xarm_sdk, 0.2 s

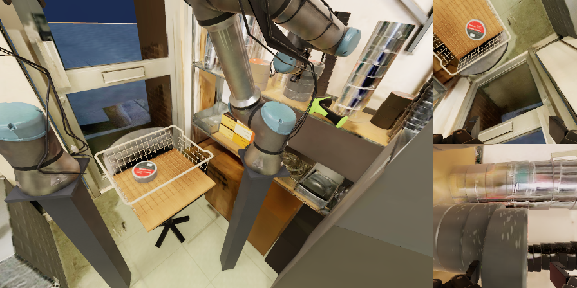R 339 -647 185, 61 -77 -19, 12 -15 98, 87. L 365 419 322, 47 -1 -88, -1 100 -2, 88. Camera -479 -24 395, 76 -22 -61, -20 -98 10
right.set_servo_cartesian([339.3, -646.9, 185.2, 101.0, 0.3, 38.6])
right.set_gripper_position(845)
left.set_servo_cartesian([364.7, 418.8, 321.7, -178.8, 28.1, -179.0])
left.set_gripper_position(850)

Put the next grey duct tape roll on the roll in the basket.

right.set_servo_cartesian([351.1, -660.8, 188.1, 96.1, 0.1, 39.0])
right.set_gripper_position(850)
